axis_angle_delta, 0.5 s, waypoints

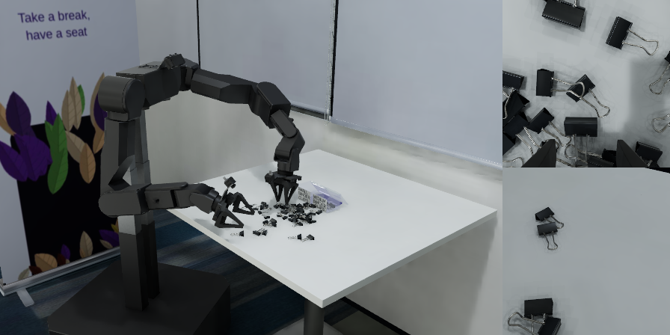R 447 -230 69, 94 0 -34, 0 -100 0, 99. L 505 -17 55, -2 -17 -99, -95 32 -3, 34. Camera 987 -1670 802, -32 88 -34, 94 34 0

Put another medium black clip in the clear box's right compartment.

right position: 0.2 0.1 0.2
left position: 0.6 0.6 -2.4; rotation: 0.86 0.24 0.46 2.2; gripper: 3.5
